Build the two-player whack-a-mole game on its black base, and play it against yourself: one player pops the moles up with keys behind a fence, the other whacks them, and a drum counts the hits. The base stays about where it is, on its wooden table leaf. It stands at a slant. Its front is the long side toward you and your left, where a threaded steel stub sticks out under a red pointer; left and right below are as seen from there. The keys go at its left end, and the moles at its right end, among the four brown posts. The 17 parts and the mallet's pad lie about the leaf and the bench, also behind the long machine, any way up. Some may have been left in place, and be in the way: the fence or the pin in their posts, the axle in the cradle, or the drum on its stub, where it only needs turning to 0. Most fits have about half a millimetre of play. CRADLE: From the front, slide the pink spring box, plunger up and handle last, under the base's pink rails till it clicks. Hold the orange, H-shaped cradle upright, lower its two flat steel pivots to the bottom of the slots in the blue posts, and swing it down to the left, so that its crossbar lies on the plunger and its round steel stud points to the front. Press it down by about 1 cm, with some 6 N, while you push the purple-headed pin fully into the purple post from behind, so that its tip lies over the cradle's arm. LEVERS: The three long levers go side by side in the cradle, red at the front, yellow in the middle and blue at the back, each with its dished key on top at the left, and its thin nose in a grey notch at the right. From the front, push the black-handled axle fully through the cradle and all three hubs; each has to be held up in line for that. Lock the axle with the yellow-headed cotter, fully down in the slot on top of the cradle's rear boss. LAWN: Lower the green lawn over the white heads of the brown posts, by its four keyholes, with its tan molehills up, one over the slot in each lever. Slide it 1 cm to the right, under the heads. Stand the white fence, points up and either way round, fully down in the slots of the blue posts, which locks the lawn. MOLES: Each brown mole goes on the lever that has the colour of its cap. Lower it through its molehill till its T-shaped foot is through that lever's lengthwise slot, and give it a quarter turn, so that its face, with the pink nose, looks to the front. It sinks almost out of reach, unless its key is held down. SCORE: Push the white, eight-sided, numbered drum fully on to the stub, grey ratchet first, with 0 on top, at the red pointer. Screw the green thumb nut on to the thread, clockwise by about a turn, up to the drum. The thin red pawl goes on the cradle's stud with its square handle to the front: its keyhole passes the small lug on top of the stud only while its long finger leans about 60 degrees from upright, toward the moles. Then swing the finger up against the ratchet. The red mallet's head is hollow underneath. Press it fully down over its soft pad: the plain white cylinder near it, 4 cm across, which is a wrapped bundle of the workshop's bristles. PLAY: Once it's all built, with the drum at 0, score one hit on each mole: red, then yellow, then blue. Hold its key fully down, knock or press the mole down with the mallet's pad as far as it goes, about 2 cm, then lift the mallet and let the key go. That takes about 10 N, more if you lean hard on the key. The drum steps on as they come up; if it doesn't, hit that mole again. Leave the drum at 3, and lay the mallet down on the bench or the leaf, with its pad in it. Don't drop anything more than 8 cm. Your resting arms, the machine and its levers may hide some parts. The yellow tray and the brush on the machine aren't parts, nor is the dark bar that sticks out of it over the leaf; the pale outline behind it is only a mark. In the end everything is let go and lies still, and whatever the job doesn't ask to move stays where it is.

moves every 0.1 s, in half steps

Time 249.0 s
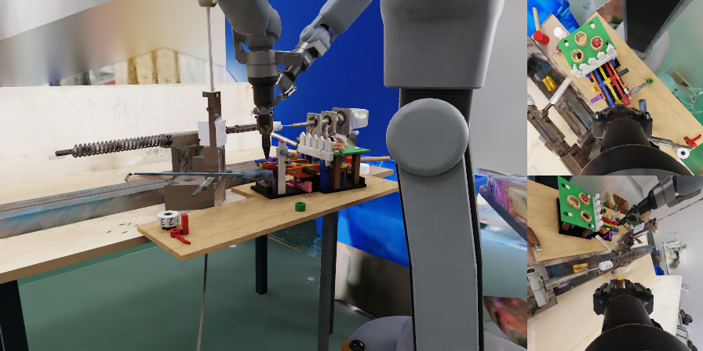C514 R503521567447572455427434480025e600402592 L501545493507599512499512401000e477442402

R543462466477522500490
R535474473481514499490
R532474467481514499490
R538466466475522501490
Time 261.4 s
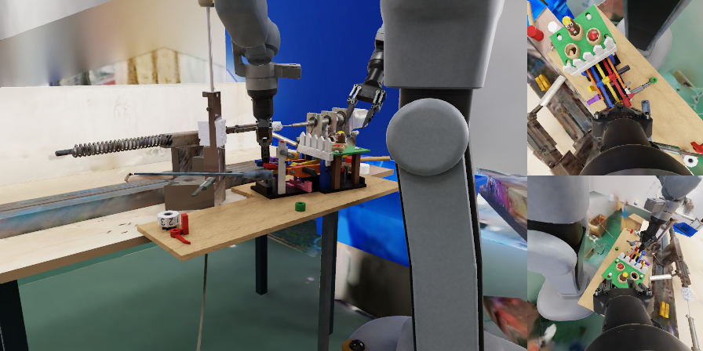C514 R560528518463578450411486544044e623395589 L500552494507599513499513401000e477445403

R486490492519468489500 L501502497
R487492489519468489500 L501504497
R486492487519468489500 L501504497
R487494489518468487500 L501502497
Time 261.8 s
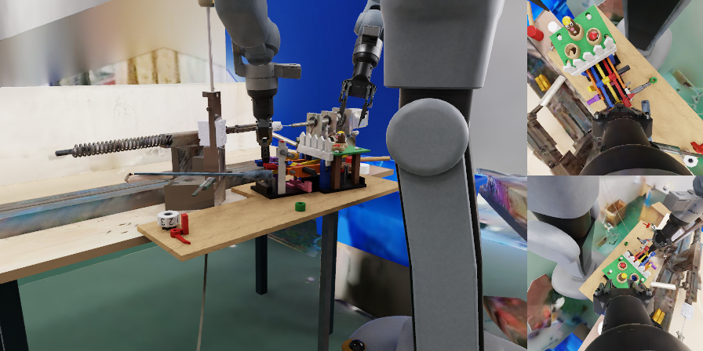C514 R558527518481588457403490523044e612390588 L500552494507599513499513401000e477445403

R486496492520468486500 L501502497
R482498497520470486500 L501504497
R484498496516472488500e422482481 L501504497
R488498495511480491500e445490486 L501502497
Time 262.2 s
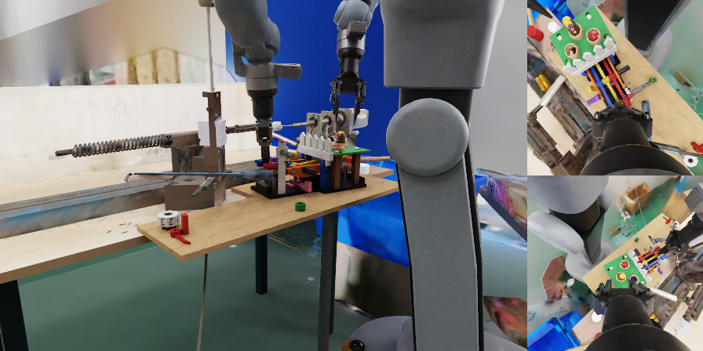C514 R555527519497594467400498504044e595385584 L500552494507599513499513401000e477445403

R490500494509484492500 L501502497
R488500495509484492500 L501504497
R486500496511484491500 L501504497
R489502497509486492500 L501502497
